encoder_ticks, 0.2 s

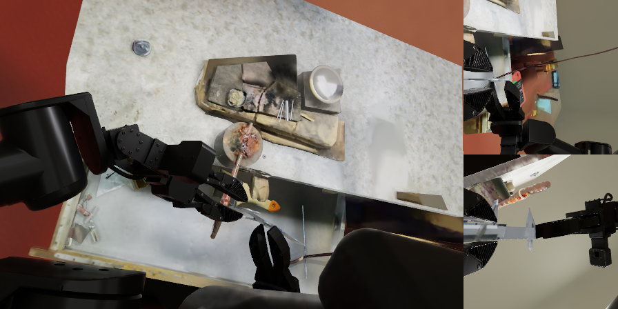R joints 58 -28 18 -111 80 -16 -64, 135 -96 79, 83 45 32, -7 -49 87, 24. L joints -2 69 -36 -142 33 11 -42, 173 -4 132, -20 -92 -34, -98 21 0, 21. Camera 112 236 722, 23 -34 -91, 13 -92 37
2706,1727,2251,784,2954,1867,1325,24,2026,2833,1635,432,2421,2168,1568,21

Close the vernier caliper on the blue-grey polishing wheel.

2704,1709,2241,765,2918,1849,1352,0,2049,2897,1665,460,2456,2099,1553,32
